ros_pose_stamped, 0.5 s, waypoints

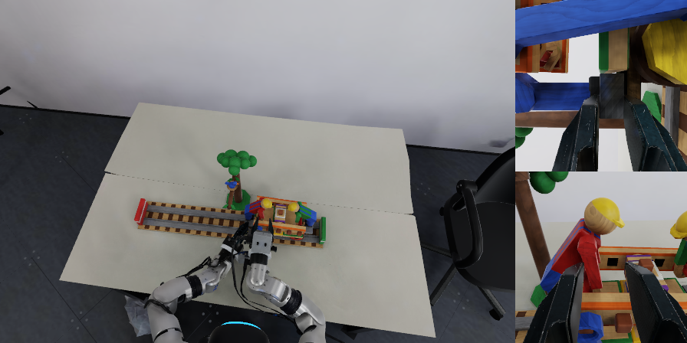R 382 -23 186, 99 -4 -9, -5 -100 -2, 30. L 405 31 73, 90 -44 0, -1 -1 -100, 16. Camera 49 -21 1073, 49 3 -87, 9 -100 1
right_pose: {position: {x: 0.3817, y: -0.0233, z: 0.1864}, orientation: {x: 0.738, y: -0.025, z: 0.674, w: 0.008}}
right_gripper: {position: 0.0296}
left_pose: {position: {x: 0.4051, y: 0.0315, z: 0.0735}, orientation: {x: -0.376, y: 0.600, z: -0.602, w: 0.369}}
left_gripper: {position: 0.0160}

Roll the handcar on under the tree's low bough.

right_pose: {position: {x: 0.3406, y: -0.0563, z: 0.1775}, orientation: {x: 0.759, y: 0.076, z: 0.644, w: -0.059}}
right_gripper: {position: 0.0295}
left_gripper: {position: 0.0140}
